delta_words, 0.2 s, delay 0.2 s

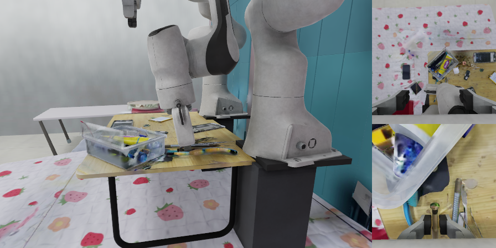R 3 185 529, 20 98 2, -7 0 100, 12. L -107 -104 459, 0 100 1, -17 -1 99, 78. Camera 198, 0 23 97, 100 0 0

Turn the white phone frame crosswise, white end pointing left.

R left 15 up 56 away 23 tipaway 0 open 3
